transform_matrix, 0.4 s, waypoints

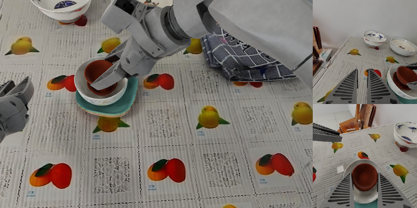R 634 173 97, 22 58 -79, 94 -34 1, 71. L 588 344 118, 83 4 -56, 15 -98 15, 28. Camera 265 110 574, 50 -9 -86, -7 -100 7
right matrix: 0.268 0.939 0.217 0.634 0.741 -0.344 0.576 0.173 0.615 0.006 -0.788 0.097; gripper: 0.071
left matrix: 0.537 0.147 0.831 0.588 0.207 -0.978 0.039 0.344 0.818 0.151 -0.555 0.118; gripper: 0.028

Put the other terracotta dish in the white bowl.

right matrix: 0.267 0.939 0.216 0.632 0.738 -0.343 0.581 0.173 0.620 0.004 -0.784 0.079; gripper: 0.064
left matrix: 0.536 0.147 0.831 0.588 0.207 -0.978 0.039 0.344 0.818 0.151 -0.555 0.118
